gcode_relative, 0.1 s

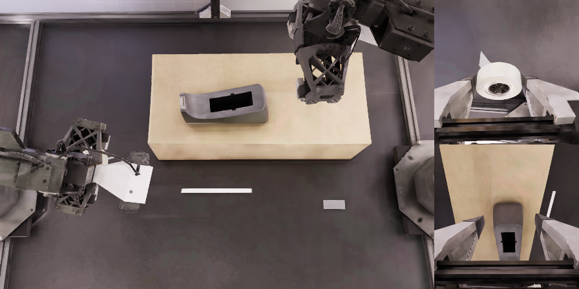R 138 -134 265, 1 3 -100, -100 -6 -1, 60. L 35 221 135, 30 7 -95, -93 22 -28, 51. Camera -135 -5 815, 28 1 -96, -1 -100 -1

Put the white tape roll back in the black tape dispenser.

T1 G91 G1 X0.3 Y-14.0 Z5.0 A0.0 B0.0 C0.0 S60.6
T2 G91 G1 X0.1 Y-4.0 Z9.6 A-1.9 B-0.7 C2.1 S40.0
